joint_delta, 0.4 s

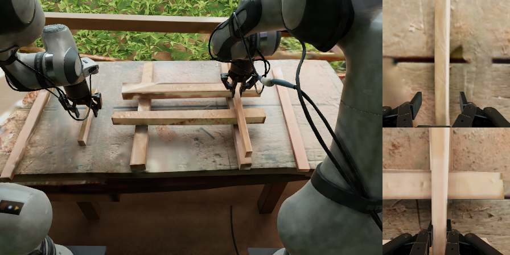R joints 8 27 1 -114 -1 141 7, 599 -211 93, -1 0 -100, 4 -100 0, 22. L joints -3 28 6 -127 -7 154 5, 546 342 25, 1 -1 -100, 6 -100 1, 64. Camera -180 -37 797, 66 -1 -75, 1 -100 2

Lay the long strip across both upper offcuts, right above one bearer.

R500502500501499503499535 L500515501520501492499447
